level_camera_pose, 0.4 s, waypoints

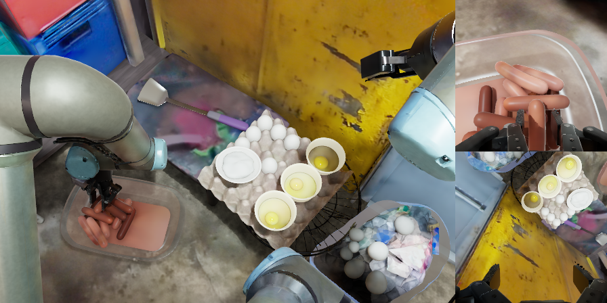R 263 505 400, -1 88 48, -100 2 -7, 87. L -362 1154 437, -17 91 -38, -91 1 42, 35. Camera 1232, 1 89 46, 100 -1 0
R566626350499588548400502493087 L409789359483591462409501542035

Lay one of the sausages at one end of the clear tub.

L408793357483591462409501542034
